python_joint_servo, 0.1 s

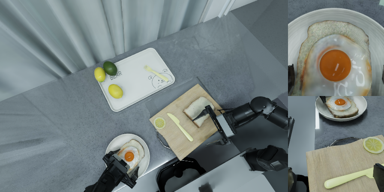R joints 17 78 -54 62 63 -97, 227 -48 132, 5 83 -56, 100 -5 0, 99. L joints 26 80 -49 -43 70 109, 261 268 56, 27 -55 -79, -91 -41 -3, 99. Camera 251 194 763, 32 -15 -94, -44 -90 0
right.servo_j([0.305, 1.367, -0.943, 1.079, 1.106, -1.699])
right.gripper.move(0.099)
left.servo_j([0.452, 1.390, -0.854, -0.748, 1.221, 1.908])
left.gripper.move(0.099)

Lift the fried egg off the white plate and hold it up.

left.servo_j([0.453, 1.415, -0.851, -0.750, 1.220, 1.932])
